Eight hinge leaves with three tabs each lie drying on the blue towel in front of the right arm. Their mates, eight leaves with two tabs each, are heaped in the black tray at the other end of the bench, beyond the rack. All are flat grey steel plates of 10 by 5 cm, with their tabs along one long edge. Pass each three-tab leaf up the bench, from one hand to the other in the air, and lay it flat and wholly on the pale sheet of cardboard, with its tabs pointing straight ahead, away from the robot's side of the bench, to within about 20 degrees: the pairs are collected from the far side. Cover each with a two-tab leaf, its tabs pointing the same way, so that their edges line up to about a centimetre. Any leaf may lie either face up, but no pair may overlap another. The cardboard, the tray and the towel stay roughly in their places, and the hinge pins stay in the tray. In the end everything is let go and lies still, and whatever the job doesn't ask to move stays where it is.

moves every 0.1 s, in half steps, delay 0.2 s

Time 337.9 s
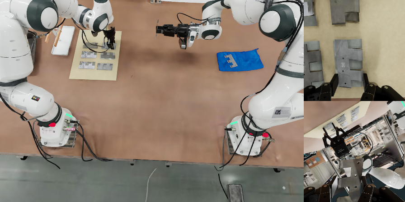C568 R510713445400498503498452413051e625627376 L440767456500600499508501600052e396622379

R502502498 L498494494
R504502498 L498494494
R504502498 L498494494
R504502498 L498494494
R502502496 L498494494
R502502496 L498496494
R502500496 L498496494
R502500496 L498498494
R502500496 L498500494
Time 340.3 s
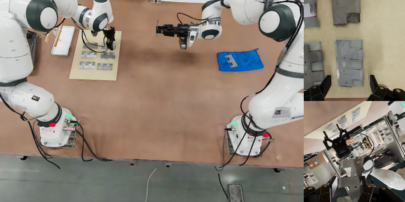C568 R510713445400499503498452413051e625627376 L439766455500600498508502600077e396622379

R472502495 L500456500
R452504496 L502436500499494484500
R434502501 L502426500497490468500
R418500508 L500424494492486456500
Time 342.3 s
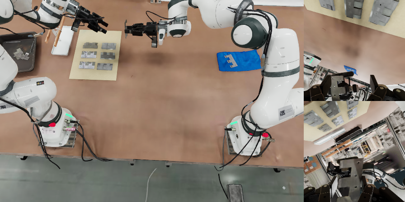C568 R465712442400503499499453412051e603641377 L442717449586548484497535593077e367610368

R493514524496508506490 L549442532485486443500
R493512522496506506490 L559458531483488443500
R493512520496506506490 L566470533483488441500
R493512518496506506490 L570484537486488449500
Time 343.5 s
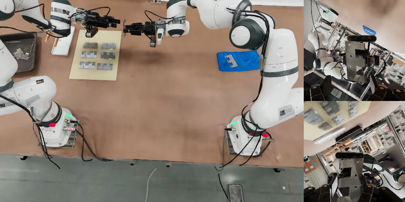C568 R464712443400503500499453412051e602642377 L462705445598505482513550586077e363618378

R495514516496506506490 L526510545504488494500
R493514516496506506490 L528512545504488494500
R493514516496506506490 L530512545504488494500
R495514516496506506490 L526512545504488494500
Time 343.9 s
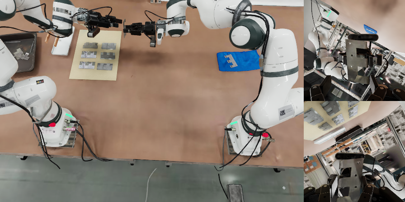C568 R464712443400503500499453412051e602642377 L464704445598504482514550586077e364618378

R495514516496506506490 L520512547504486494500
R495514516496506506490 L516512549504486494500
R495514516496506506490 L512512548504486494500
R493514516496506506490 L512512548502488494500
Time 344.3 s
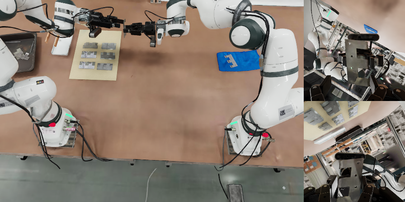C568 R464712443400503500499453412051e602642378 L466704444598504482514549586077e364618378

R495514516496506506490 L512512546502488494500
R495510514498504506490 L512512546502488494500
R497504512500504504490 L512512546502488494500
R498500510 L512510546502488494500
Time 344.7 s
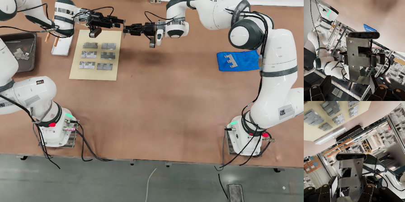C568 R464714444400502501498451413051e601644378 L466704444598504482514550586077e364618379

R498498508 L512510548502488494500
R500498508 L510510540502490496500
R500498508 L510510534504492496500
R500500508 L507508532504492496500
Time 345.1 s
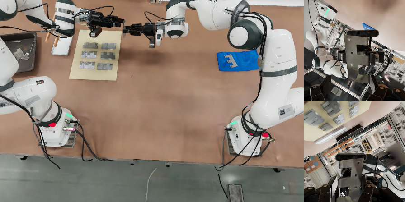C568 R463714444400502501498451413051e601644378 L466705447599503484512549586077e364619379

R500500508 L507508530502492498500
R500500506 L507508530502492498500
R500500506 L507508530502492498500
R500500506 L507508528502492496500
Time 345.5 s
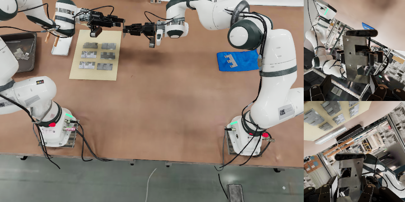C568 R463714445400502501498451413051e601644379 L466705447599503484512549586077e364619380

R500500506 L507508528502492496500
R500500506 L507508528502492496500
R500500506 L507508528502492496500
R502502506 L507506528502492498500
R502502506 L507506524502494498500
R502502504 L505504518
L505504514
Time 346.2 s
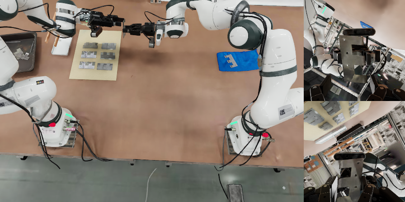C568 R463714445400501502498451413051e601644379 L467705449599502486511549587077e364620380

L503502512
L502502510
L502502510
L502502508
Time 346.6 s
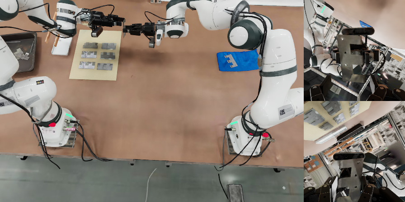C568 R463714445400501502498451413051e601645379 L467705449599502487511549587077e364620381

L502502508
L502502508
L502502510
L502502510
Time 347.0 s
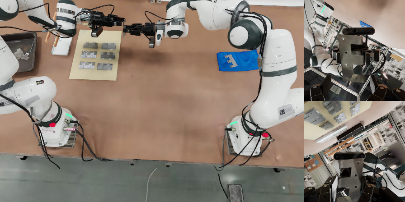C568 R463714445400501503497452412051e602645379 L467705449599502487511549587077e364620381

L500502508
L500502506
L500502506
L500502506
L500502506
L500502506
L500502506
L500502504
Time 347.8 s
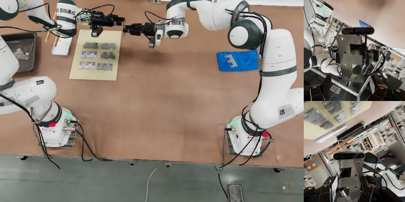C568 R463714445400501503497452412051e602645379 L467706450599502487510548587077e364621381

hold
hold
hold
hold
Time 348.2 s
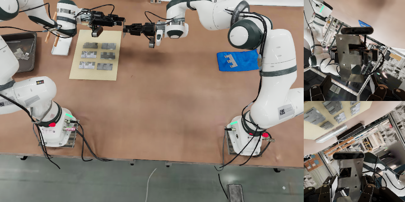C568 R463714445400501503497452412051e602645379 L467706450599502488510548587077e364621382

L504500500500498494500
L508500498499494486500
L508500496499496486500
L504502492498498490500
L500498490498500494500
L498490490
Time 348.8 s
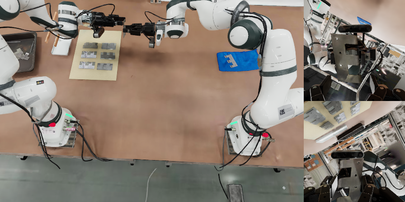C568 R463714445400501503497452412051e602645379 L468707451600498491509548587077e363622383

L498486492
L498486490
L498488490
L498488490
L496488490
L496488490
L496488490
L496488490
L496488490
L496488490
L496490492
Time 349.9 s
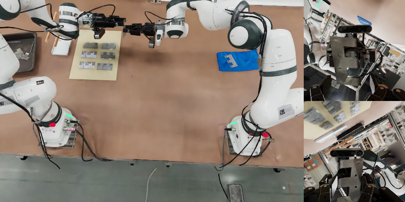C568 R463714445400500502498452412051e602645379 L469707451600497491510548587077e363623383

L496494494
L496494494
L494494494
L494494494500500500460
L494494494500500500460
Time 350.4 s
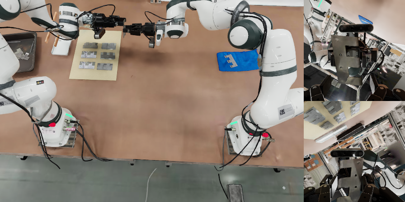C568 R463714445400500502498452412051e602645379 L469706451599496490511548587077e363623383

L494494496500500500460
L494496496500500500472
L496498496500500500481
L496498496500500500481
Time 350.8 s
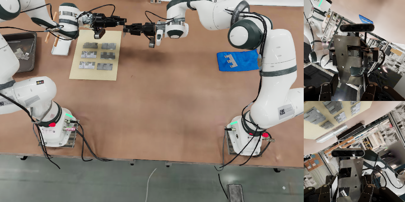C568 R464714446400500503497452412051e602645379 L469706450599495490511548587052e363623383

L496498496500500500481
L496498496
L496498496
L496498496
L496498496
L496498498
L496498498
hold
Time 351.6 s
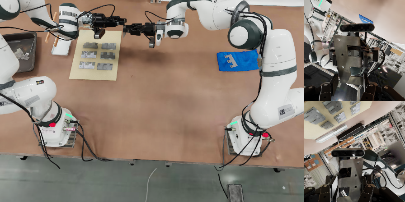C568 R463714445400500503498452412051e602645379 L469706450599495490511548587052e363623383

hold
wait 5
R500500500500500500514
R500500500500500500511
R500500500500500500511
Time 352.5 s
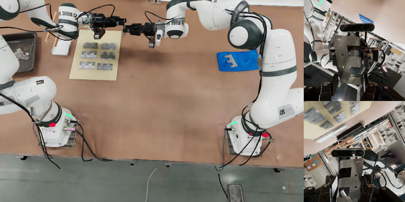C568 R463714445400500503498452412051e602645379 L468706450599495490511548587052e362623383

R500500500500500500505
L504502496
L506502494
L508504494
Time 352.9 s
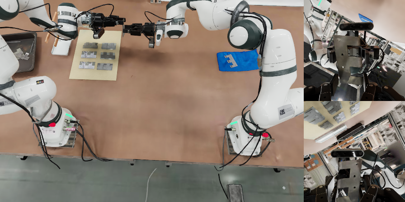C568 R463714445400500502498452412062e602645379 L467705451599495491511548587052e362623383

L506504494
L506504494
L506504494
L506504494
R518500501 L486504495500502504490
R532500501 L464504496502502506490
R554502500506500496500 L446510498507502522490
R572500497514498491500 L432518501514502535490
R588498490523498483500 L434528509516504547490
R595492484529496479500 L441536515518502555490
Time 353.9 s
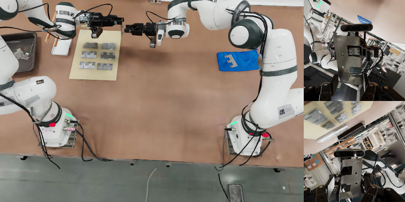C568 R468715447400501503496455411062e604642379 L461707452599503490507544589052e363619379

R601492475533494475500 L453544520519504557490
R603494471535494472500 L463554524519504557490
R605500471535494470500 L469560527519506557490
R605504471535494468500 L473562531519506557490
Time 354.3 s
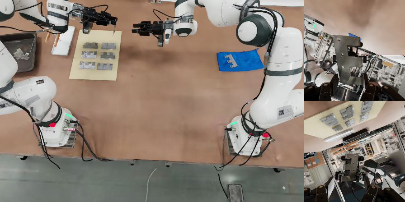C568 R479715447400508503495467406062e609636377 L454711454596527491499537593052e365614374

R605508471535494468500 L476562539518508555490
R605508471535492470500 L478558545518508553490
R603506471535492470500 L480558551518508553490
R605506473535492470500 L482558553518508553490
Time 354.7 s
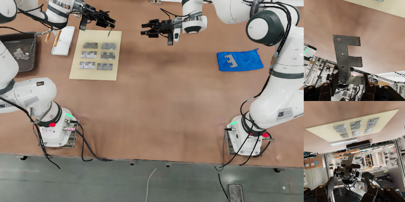C568 R492716445402520502495485401062e613627372 L450720457584553491494526596052e370612371

R605506475535490470500 L482558553516510553490
R605506473533490471500 L484560553516510551490
R603506475533488473500 L484562555516510551490
R603506475533488473500 L487566557514512551490
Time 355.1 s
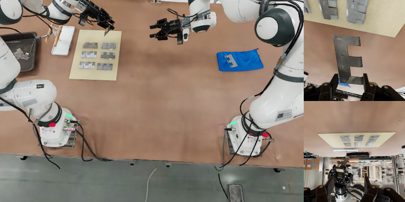C568 R504718443405532501499502400062e617620367 L447727462566575492493516599052e375612372

R603504475533488473500 L491572556514512551490
R603504475533488473500 L493578558512512550490
R603502473533486473500 L497584558512512550490
R603502473533484473500 L497588556512514550490
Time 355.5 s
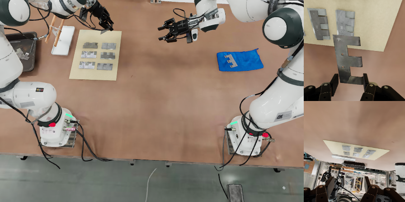C568 R519721440410544501509519402062e620613361 L443735466540592495498506600052e382614373

R603502475533484473500 L498590554510514550490
R603500477531484475500 L498590552510514552490
R603500477531482475500 L500594548508512542490
R603500477531482475500 L500600542506510534490
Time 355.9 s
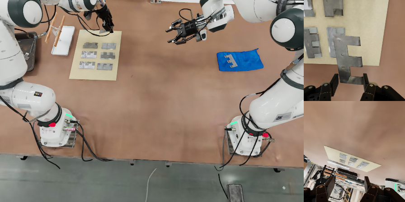C568 R530723438416554500519531407062e622609356 L442743469518598498503502600052e388618377

R603500477531482475500 L500602536503506520490
R603500477529480475500 L495602532503504514490
R601498477529480475500 L497590532502502508490
R595496480527482477500 L499576530502502506490
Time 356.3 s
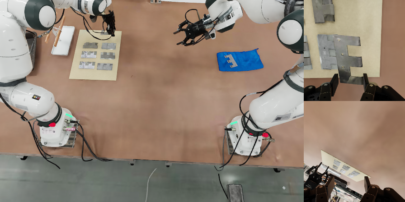C568 R544725435423564500535541416062e625606350 L442756471506600498507502600052e395624381

R573492483519486481500 L503556530504502506490
R563492483517488483500 L503544528504502506490
R557492487515490485500 L503538526504502506490
R554492490515490487500 L503536526504502506490
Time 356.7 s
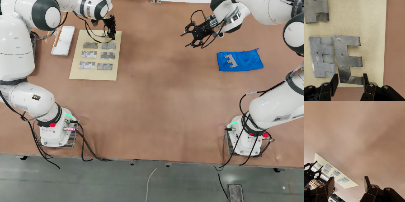C568 R553726433429570500545545422062e627604346 L442761471506600498506502600052e396627384

R548492492514492489500 L503534524504502506490
R544490492512494491500 L503534524504502506490
R542490492510494492500 L503534524504502506490
R540488492510496492500 L503534524504502506490
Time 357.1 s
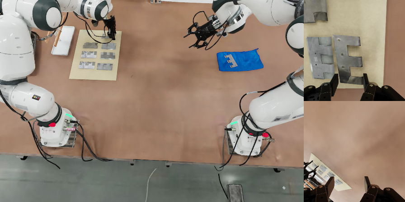C568 R557727432432573500550547427062e627603344 L442762471506600498506502600052e396628384

R540488494510496492500 L503534524504502506490
R540488494510496492500 L503534524504502506490
R536488494510496492500 L503534524504502506490
R530486497508498494500 L505530522
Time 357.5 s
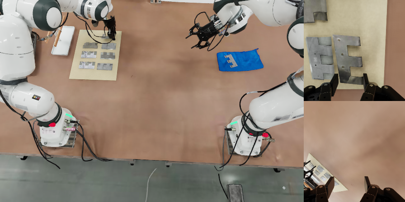C568 R560728432434575499554547430062e628602343 L441763472506600498507502600052e396629385

R526486497506500496500 L505522514
R522484497506500496500 L502512508
R522486497 L500502504
R522486499 L498496502
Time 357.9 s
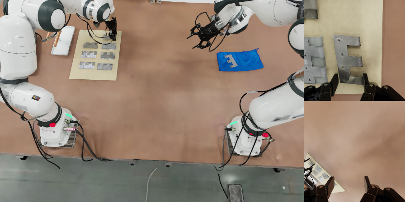C568 R562728431435576500555547431062e628602343 L442767474504600499507501600052e398632387

R520486499 L496496500
R520486499 L496496500
R520486499 L496496498
R520486499 L496496498
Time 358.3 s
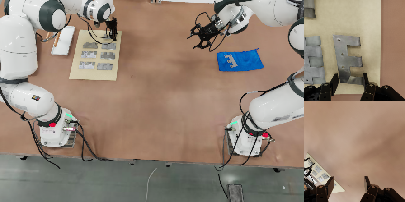C568 R562728431435576500556547432062e628602342 L442767475504600499507500600052e398632387

R518486497 L496498498
R512488495 L496498498
R506492496 L498498498
L498498498
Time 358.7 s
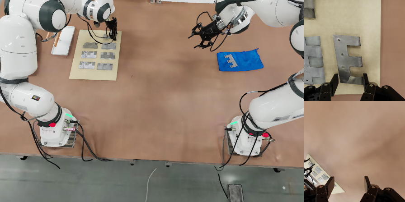C568 R564726431436577501556548432062e629601341 L442767475504600499507500600052e398632387

L498498498
L498498498
L496498498
L498498498
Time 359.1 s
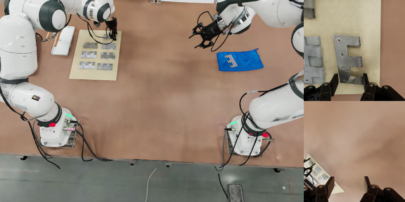C568 R564726431436577502556548433062e629601339 L442767475504600500507500600052e398632387

L498498496
L498498496
L498498496
L498498496
L498498496
L498498496500500500514
L498498496500500500512
L498498496500500500512
L498498496500500500506
L498498496
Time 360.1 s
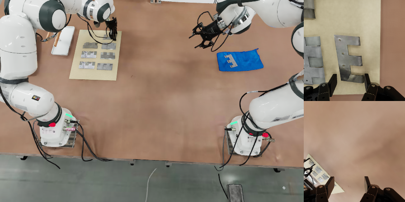C568 R564726431436577502556548433062e629601339 L442767475504600500507500600064e398632387

L498498496
L498498496
L498498496
L498498496
L498498496
L498498496
R518506499504494496500 L498478496
R536510494508488492500 L498460496
R564512489513480485500 L486434493
R583514482519474481500 L471414485
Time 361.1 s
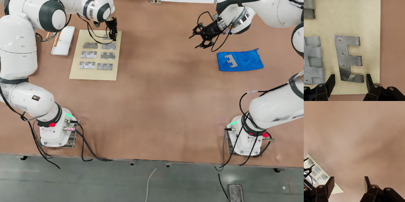C568 R566726431438578501558547434062e629601339 L442766475504600500507500600064e397631386

R591512476521470479500 L449408474496502502500
R593508472521470479500 L432410467
R579500470519474481500 L432426465496506500500
R577498469517474481500 L428434461496508500500
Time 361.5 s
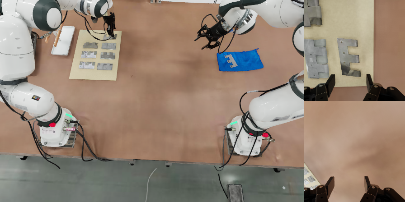C568 R578731430447585500572545447062e630600338 L438755475503600501506499600064e395625382

R577498469517472481500 L426438459496508500500
R571498469515472483500 L432446461496506498500
R575500471515472483500 L430442461496506498500
R581502470515470483500 L428440459496506498500
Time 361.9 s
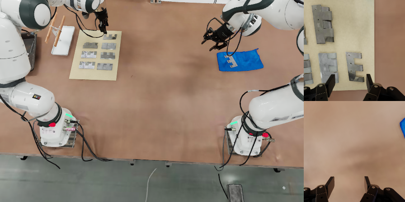C568 R589732428456590500582540460062e632599335 L428746472502600501508499600064e390618376

R575500471513472483500 L434444461496506498500
R577502471513470483500 L432444461496508498500
R579502470513470481500 L430444459496508496500
R571500471511472483500 L434450463496506496500
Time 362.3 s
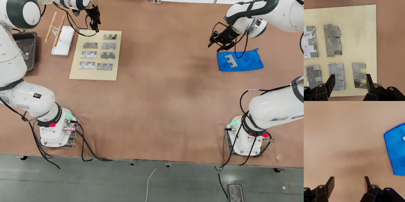C568 R601734425466594499591533476062e633598332 L416738469501600501509499600064e385611369

R575500471511470483500 L430450461496506496500
R579500470511468483500 L428450459498506496500
R573500473509470484500 L436456461498506494500
R575500471509470484500 L434456459498506494500
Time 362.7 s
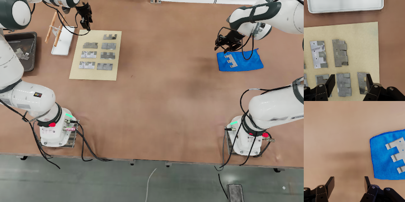C568 R611736423474597499596526490062e634598330 L406733466500600501510499599064e381607364

R577502471509468482500 L430458459496506494500
R571500471507470484500 L436462461496506494500
R569500471505470484500 L434462461496506494500
R569500471505470486500 L430464461498506492500
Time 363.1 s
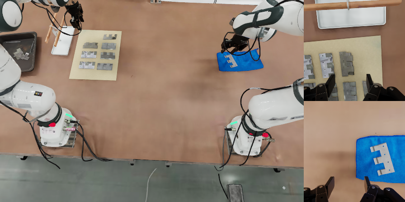C568 R623738421485599499599515507062e635597329 L392727461499600501512499599064e378604357

R561500475505474488500 L438468465498506492500
R559500475505476488500 L434470463498506492500
R557498475503476488500 L432472461498504492500
R549496476504478490500 L438474465498504492500
